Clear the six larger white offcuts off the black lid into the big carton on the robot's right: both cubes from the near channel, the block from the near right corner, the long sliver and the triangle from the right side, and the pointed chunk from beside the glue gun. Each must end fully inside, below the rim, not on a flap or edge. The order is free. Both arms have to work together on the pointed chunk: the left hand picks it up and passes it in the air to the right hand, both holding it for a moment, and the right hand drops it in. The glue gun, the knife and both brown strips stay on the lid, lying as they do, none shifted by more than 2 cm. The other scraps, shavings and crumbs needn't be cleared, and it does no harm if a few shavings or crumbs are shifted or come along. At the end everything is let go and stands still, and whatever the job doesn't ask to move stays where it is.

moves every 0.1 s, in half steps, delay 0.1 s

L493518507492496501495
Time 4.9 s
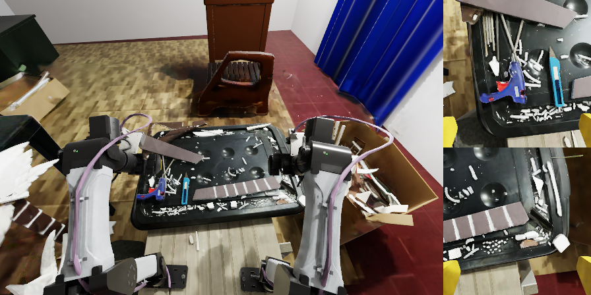C551 R556629333503586551600498497094 L434630334501588548600499500095

L487536515484490503495
L475570528469482505493
L467594535459474508493
L460618543449466511493
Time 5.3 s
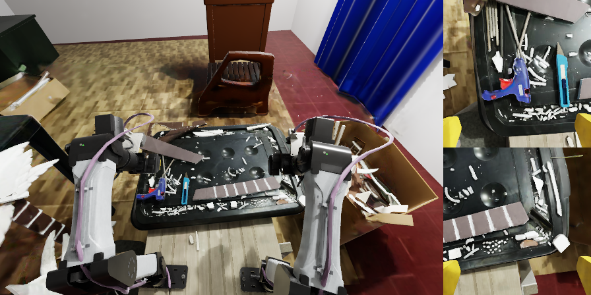C551 R556629333503586551600498497094 L431638337497593536600501506085

L454628546444460515493
L450634546440456517493
L448632545440456519493
L454614540456464516493
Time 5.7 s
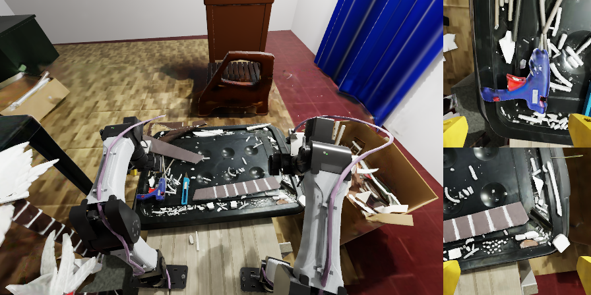C551 R556629333503586551600498497094 L426659344489599506598509519077

L461600531470474515493
L472578518487484511493
L477566514497490510493
L485554507499494506493
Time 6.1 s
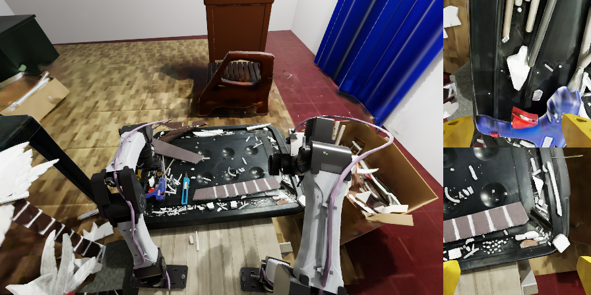C551 R556629333503586551600498497094 L421676350485598489594518528067

L488546505500494504493
L489528505498496504493
L490518501498496504493
L490512497496496504493
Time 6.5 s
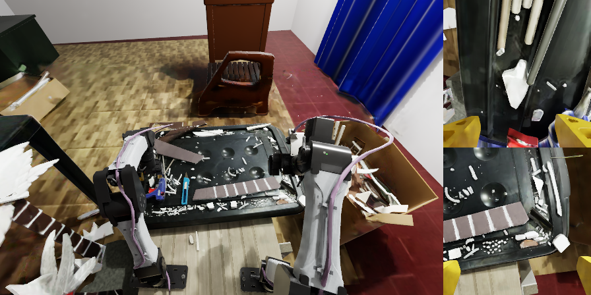C551 R556629333503586551600498497094 L421682351484598490594518528056

L490508495496496504493
L491508491494496503493
L493508491494496501493
L493508491494496501493
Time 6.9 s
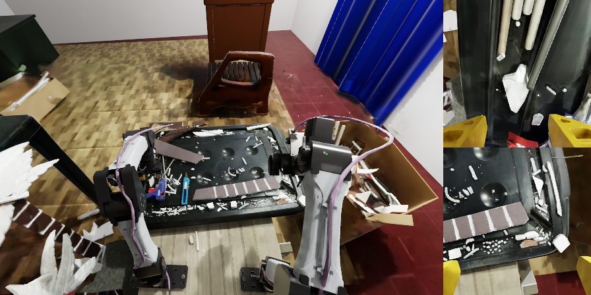C551 R556629333503586551600498497094 L420682352483598491594519529046

L493508491494496501493
L493508491494496501493
L493508489494496501493
L493508491494496501493
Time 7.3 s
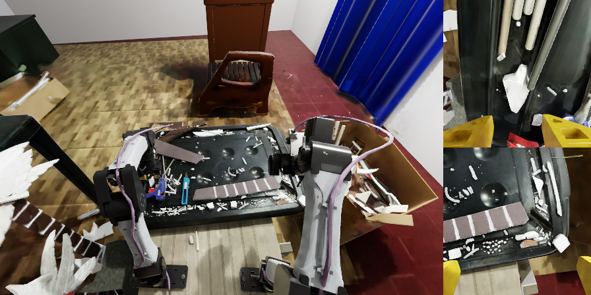C551 R556629333503586551600498497094 L420682352483598491594519529036

L495504491494498501493
L497504492496498502493
L499502492496498502493
L499500492496498502493
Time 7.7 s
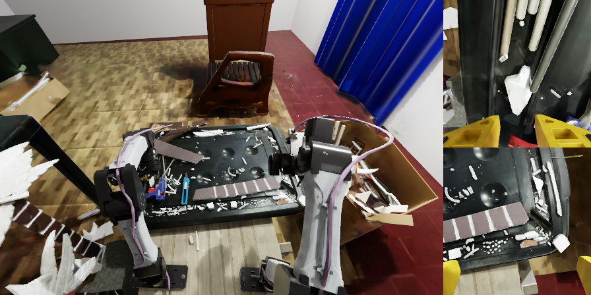C551 R556629333503586551600498497094 L420683352483598490593519530025

L499500492496500502493
L499500492496500502493
L499500492496500502493
L499500492496500502493
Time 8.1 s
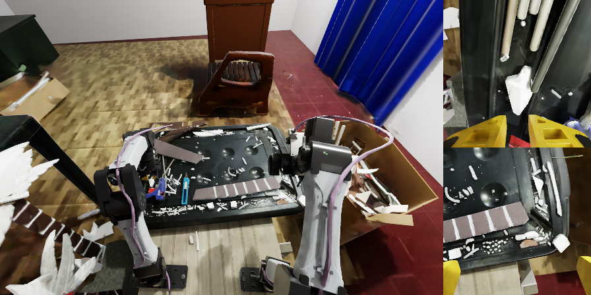C551 R556629333503586551600498497094 L420683352483598490593520530016

L499500492496500500494
L501500494496500500495
L501500494496500500495
L501500494496500500495
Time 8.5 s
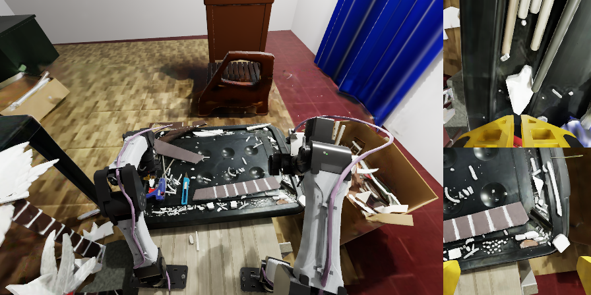C551 R556629333503586551600498497094 L420683351483598489593520530003

L501502494
L498500496
L498502496
L498500496498500500506
L498500496
L498500496
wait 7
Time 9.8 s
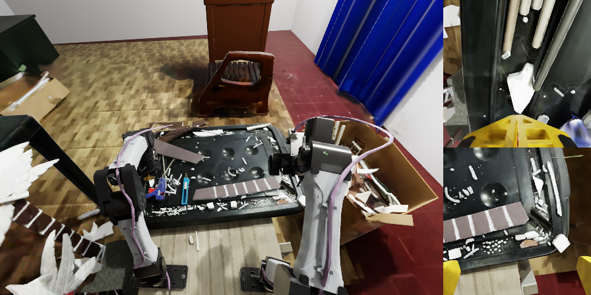C551 R556629333503586551600498497094 L419683351483598489593520530000

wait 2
L502512500
L504524500
L504538500
L503546506
L503540512
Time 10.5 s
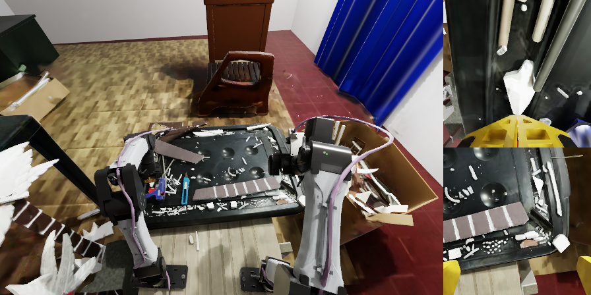C551 R556629333503586551600498497094 L420686349483598486593520529000

L503532516
L501518516506500503500
L503512514
L501510514
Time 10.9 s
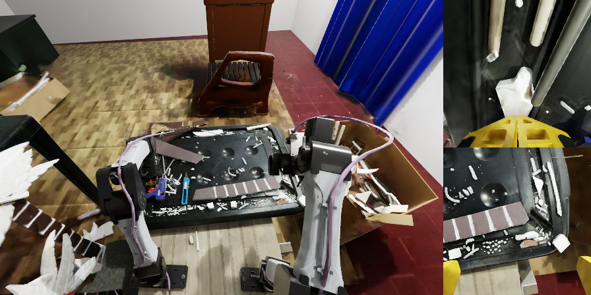C551 R556629333503586551600498497094 L420690348483598485593520529000

L501510514
L495510512509508495500
L487512507511516487500
L480512504514522479500
L476512502514526475500
L472512499512528475500
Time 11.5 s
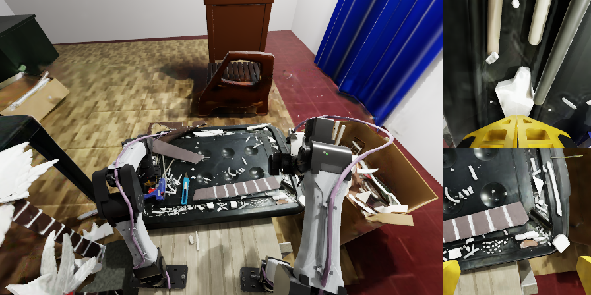C551 R556629333503586551600498497094 L419690348489599490596513524000

L474510500512530475500
L482510500509522485500
L488510503507516493500
L495494506504508500500
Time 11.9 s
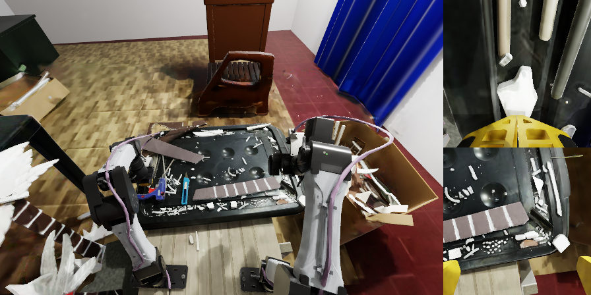C551 R556629333503586551600498497094 L416690348502600495599499514000

L503478508504504502500
L507462511
L513448515506502503500
L512452517506482501514
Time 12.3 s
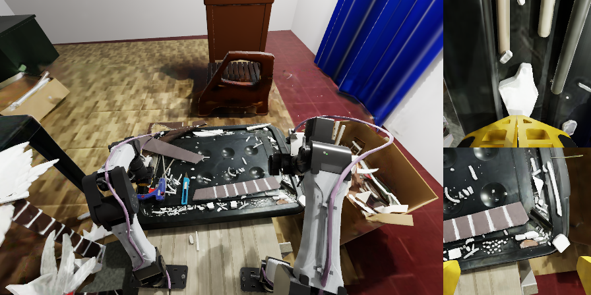C551 R556629333503586551600498497094 L416688348501600495599500512000

L513464515506462501509
L513476511504432500517
L511480513506410501511
L509480515506392501522
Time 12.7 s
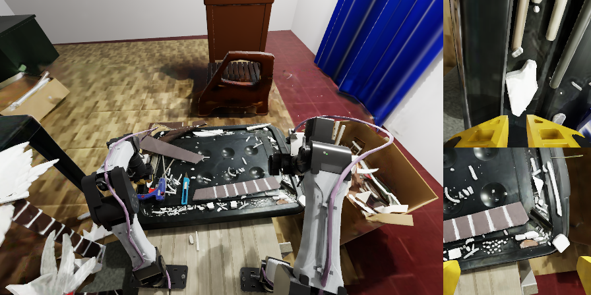C551 R556629333503586551600498497094 L416685348501600495595501532017

L508482519508382503515
L506482519508376503523
L506482519506372503515
L506482519506382501518
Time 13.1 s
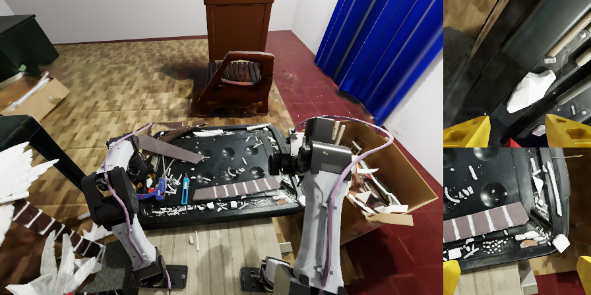C551 R556629333503586551600498497094 L416684348501600495564503577046

L506484519506392501511
L507490515506410501512
L509492513504424500507
L509492513504450498500
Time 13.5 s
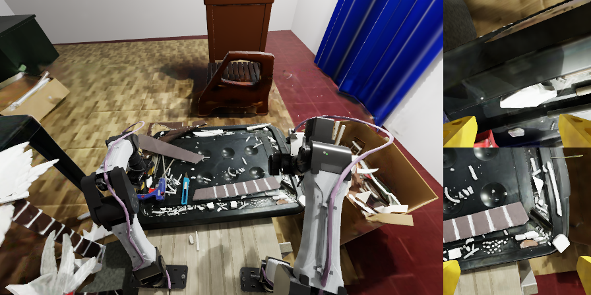C551 R556629333503586551600498497094 L416683349501600497520503598065

L509492513504470498500
L507492513504484498500
L507492513504492498500
L509492513504496498500
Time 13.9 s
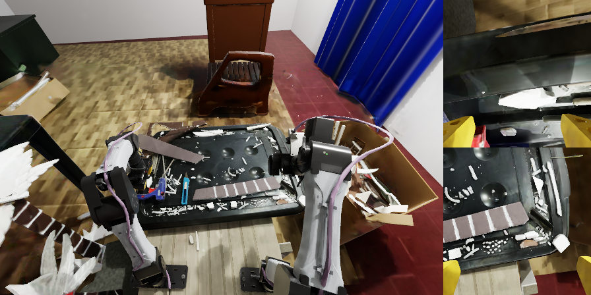C551 R556629333503586551600498497094 L416683349501600497504503600066

L509492513
L507492513
L509492513
L509492513
L509492513
L507492513
L509492513
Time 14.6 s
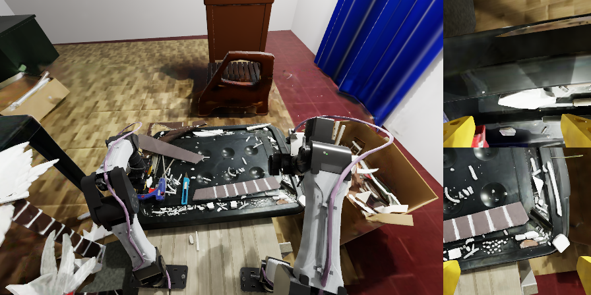C551 R556629333503586551600498497094 L416683350501600497502503600066

L509494511
L509496509
L509496507
L509496507
L509496509
L509496509
L509496507
L509496507
L509496507
L509496507
L509496507
L507496507
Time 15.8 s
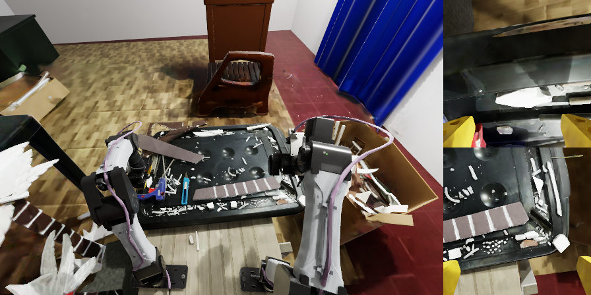C551 R556629333503586551600498497094 L416683350501600498502502600067

L506498505
hold
hold
hold
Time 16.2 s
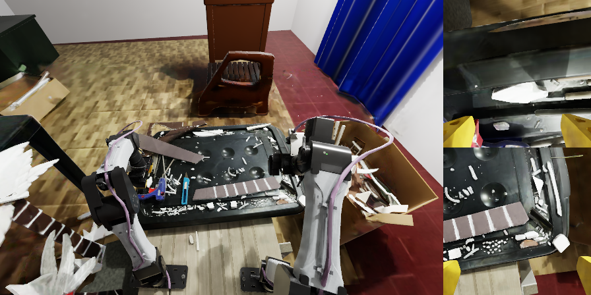C551 R556629333503586551600498497094 L417682351502600499502501600067

hold
L498516504500494500500
L495530510500488502500
L495536508502488502500
L496540504500492502500
L498540500
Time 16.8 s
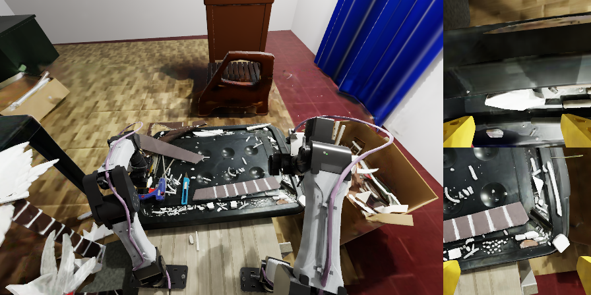C551 R556629333503586551600498497094 L416686352502600499497501600067

L496542502
L496538502
L496532500
L496522502
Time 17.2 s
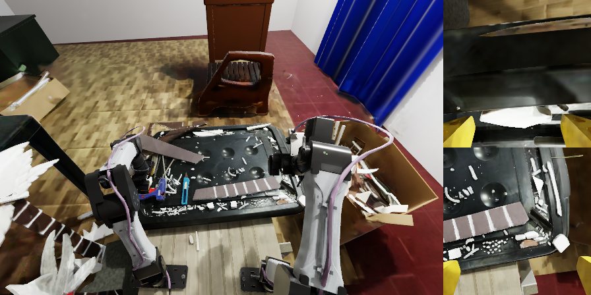C551 R556629333503586551600498497094 L416690352502600498497502600067

L498516498
L498510496
L499506492
L499506492
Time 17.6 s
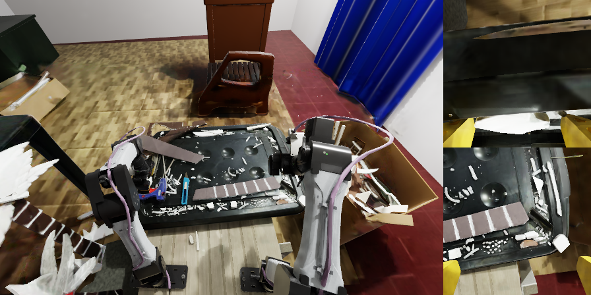C551 R556629333503586551600498497094 L416691352502600499497501600067

L499506492
L499506492
L499506492
L499504494
L496502496
L496498500
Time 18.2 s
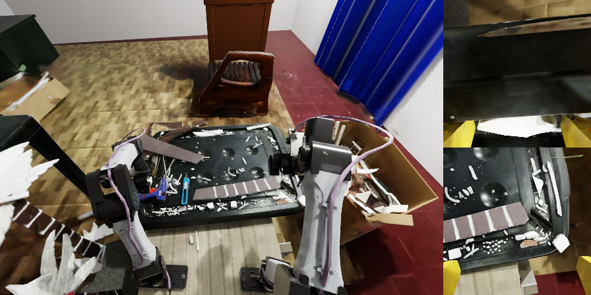C551 R556629333503586551600498497094 L417692352503600498496502600067

L496498500
L496498502
L496498500
L494498499
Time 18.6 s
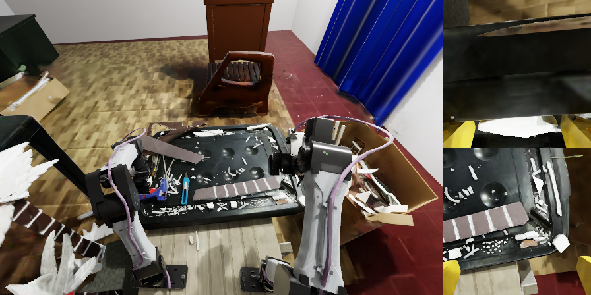C551 R556629333503586551600498497094 L417692351503600498496502600067

L496498500
L496498500
L496498502
L496498500
L496498500502500502495
L496498500502500502495
L496498500500500502493
L496498498500500502493
L496496498500500502493
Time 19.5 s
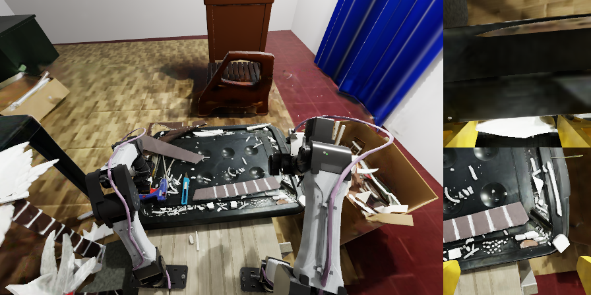C551 R556629333503586551600498497094 L417692352502600499496501600059

L496498498500500502493
L496498498500500502493
L496498498500500502493
L496496498500500502495
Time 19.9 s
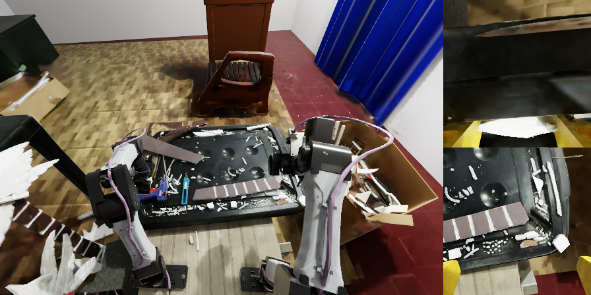C551 R556629333503586551600498497094 L417692352502600499496501600055

L496496498500500502506
L494482499
L494466501498502502500
L493442505
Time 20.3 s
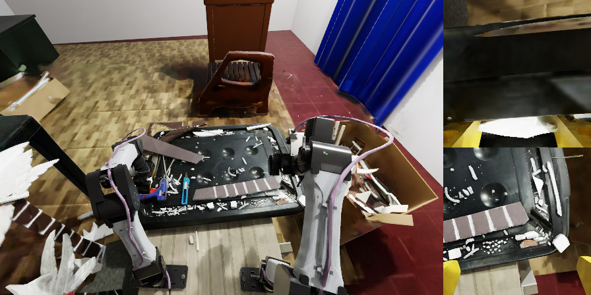C551 R556629333503586551600498497094 L417692352503600498496502600055

L491422511
L493430505
L499446494
L501476486492500499500
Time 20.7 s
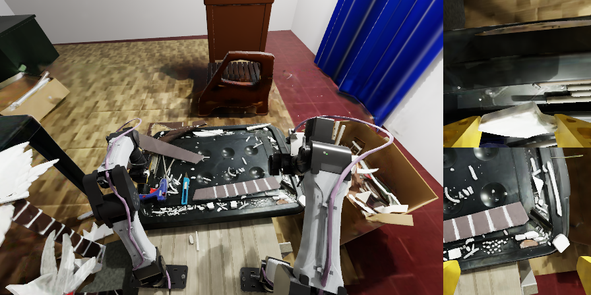C551 R556629333503586551600498497094 L416681355501600502496499600055

L503492490494500497500
L500500496
hold
hold
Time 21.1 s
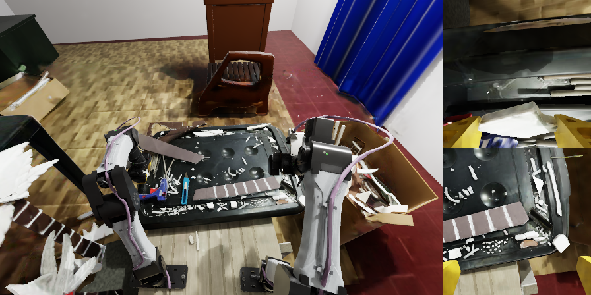C551 R556629333503586551600498497094 L416679354502600499496501600055

hold
R483508512495496510495 L514486501499502494500
R464516523492492519495 L528470503499502488500
R432528542485484537493 L561454510502502478500
R401532551479480550493 L589446512505502470500
R366534554470478566493 L625452514508500461500
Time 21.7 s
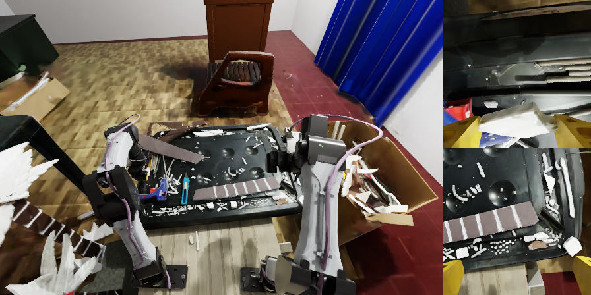C551 R552633337493589545600507501086 L420675355507600500497500600055

R345538550463478577493 L647458514508498455500
R330536541452480584493 L660464513508496453500
R323532530444484587493 L665462513511494451500
R331528521447488577493 L666462505511494449500
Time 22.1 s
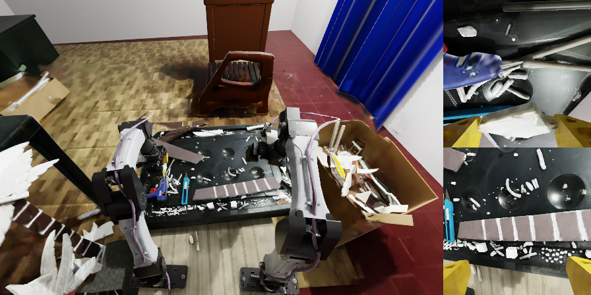C551 R531642348459588525591540509076 L441672358525597501500499600055

R342526512450492568493 L667458501511494449500
R374520494465496549493 L663454495509496449500
R400516491481500534493 L664450489507496446500
R431512490492502521493 L650448482505498448500
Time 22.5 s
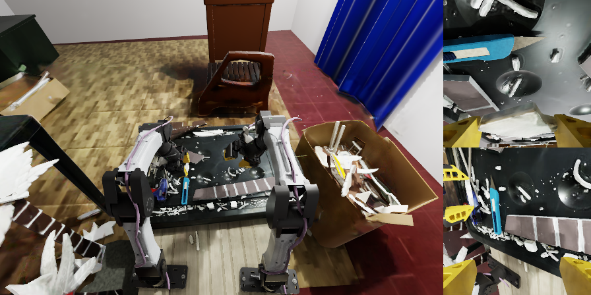C551 R509651352436576503577564502066 L466670357545589501500499600055

R452506494497504516493 L639444477503498450500
R470486497503504512493 L615442476502500456500
R482476494503502510493 L597444477502500460500
R489476491501502508493 L570450480501500466500
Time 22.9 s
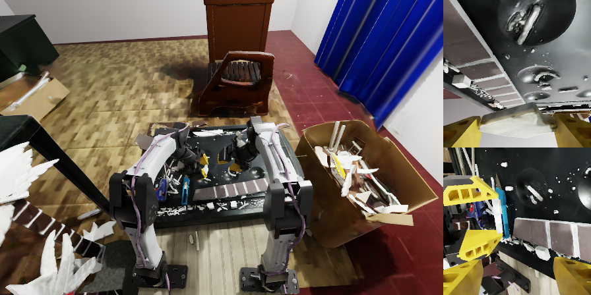C551 R502656352432574502574568498055 L486667352561579498501501600055

R493482489497500506493 L552456485503500472500
R493482487497500506493 L533462491504500480500
R493482487497498506493 L521466494505500484500
R493482487497498506493 L512470495505500488500
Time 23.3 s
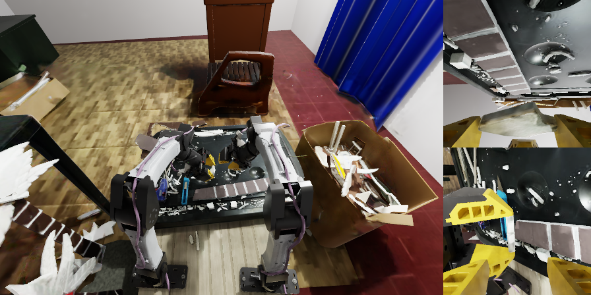C551 R502655352432573503573568498045 L493665350568573496502504600055

R493482487497498506493 L508476497503498492500
R493482487497498506495 L506476497503500492500
R493482487497498506500 L506476497503500492500
R493482487 L508476497505500492500
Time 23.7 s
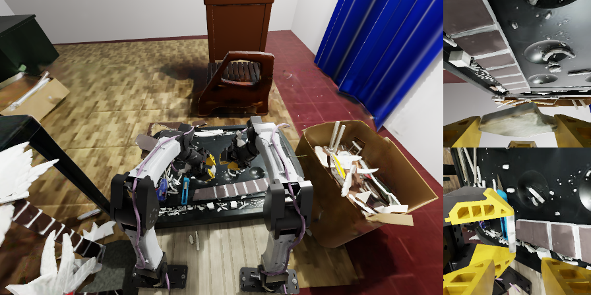C551 R502655352432573502573568498037 L493665350568573496501504600055

R495484491 L508476499505500492500
R497486494 L508476499505500492500
R496488496 L508476499505500492500
R496488498 L508476499505500492500
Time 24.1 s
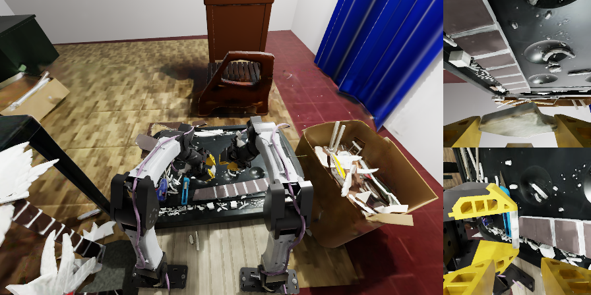C551 R502655351431572501572569497037 L493665350568573496501504600055

R498488498 L508476499505500492500
R498490498 L506476499505500492500
R498490498 L506476499505500492500
R498490498 L506478499505500492500
R498490498 L506478499505500492500
R498490498 L506478499505500494500
R498490498 L506478499505500494500
R498490498 L506478499505500494500
R498492498 L506478499505500494500
R498492498 L506478499505500494500
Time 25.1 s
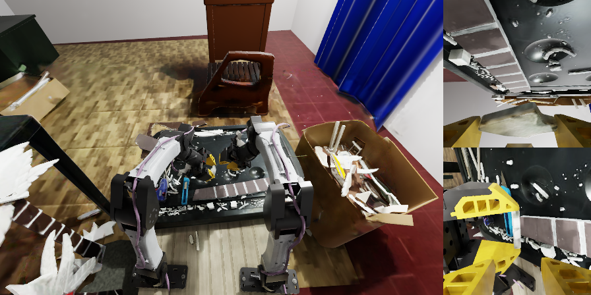C551 R502654351431572501572569497037 L493665350569572496501504600055

R498494498 L506478499505500494500
R498496498 L506478499507500495500
R498496498 L506478499507500495500
L506480499505500494500
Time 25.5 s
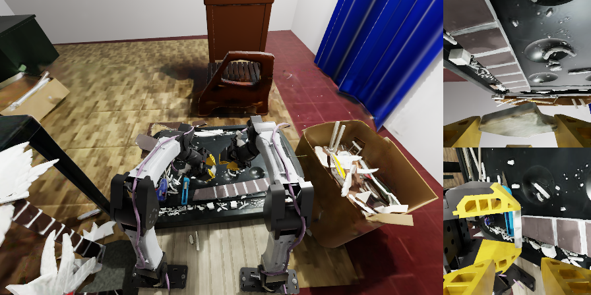C551 R502654351430572501572570497037 L493664350569572497501504600055

L504484498505500494500
L504486498503500494500
L504486498
L504486498
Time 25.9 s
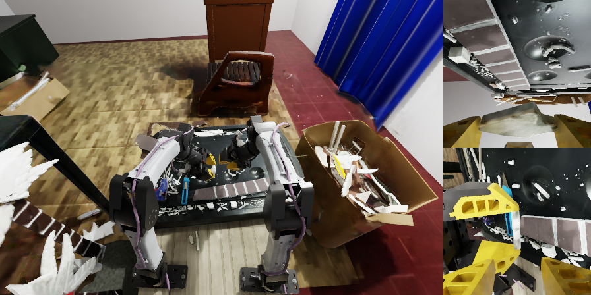C551 R502653351430572501572570497037 L493664350569572497501504600055

L504486498
L504488498
L504486498
L504488498
L504488498
L504488498
L504486498
R490506499502500500500 L504488498
R480510498504502502500 L502488498
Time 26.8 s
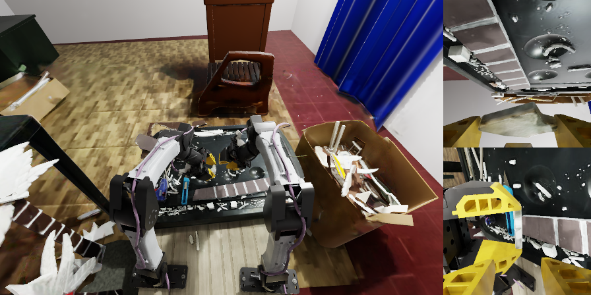C551 R501653351430572501572570498037 L493663350570572497501504600055

R464528497504502500500 L502488498
R456544498 L502490498
R457550506 L502490498
R464550515500506498500 L502490498
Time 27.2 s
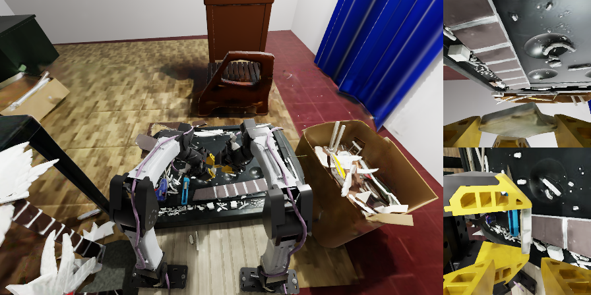C551 R495656348430571500571570500037 L494663350570571497501504600055

R478536520502508496500 L502490498
R488528519502508496500 L502490498
R497524516502508496500 L502492498
R503522512501506494500 L500496498
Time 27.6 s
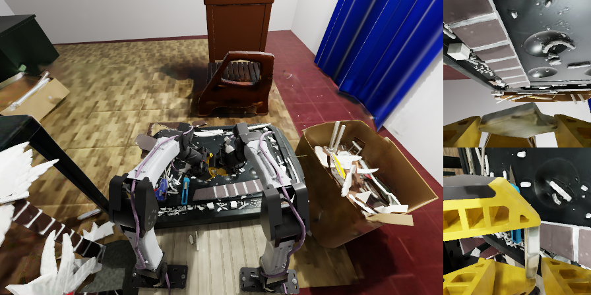C551 R490660348429570501570571500037 L494662350570571497501503600055

R507518511501506494495
R507514509499506494495
R505514509499504494493
R507514507499504494493
